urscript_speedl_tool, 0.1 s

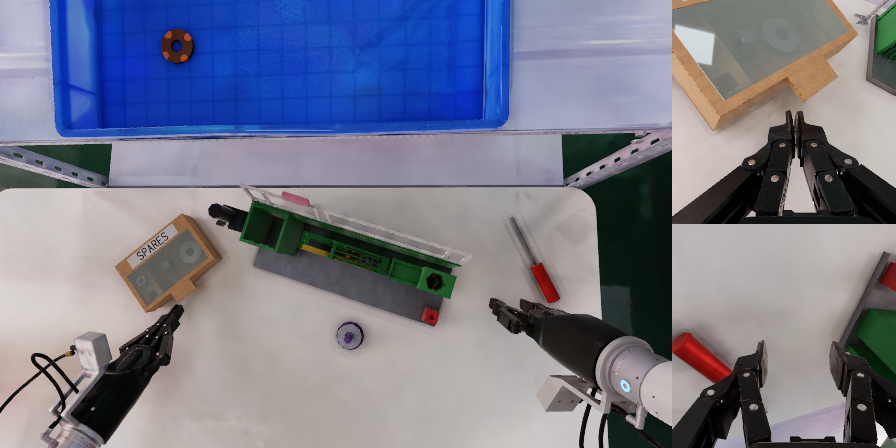R 202 802 -53, -29 93 23, -95 -31 3, 47. L -388 826 -72, 29 64 71, 92 -39 -3, 0. Camera 870, -11 99 11, 99 11 0

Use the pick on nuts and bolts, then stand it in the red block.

speedl(in_tool([-0.029, -0.105, -0.001, 0.15, -0.09, -0.72]), a=5) # right
rq_move(131) # right
speedl(in_tool([-0.003, 0.002, -0.002, 0.00, 0.00, 0.00]), a=5) # left
rq_move(255) # left
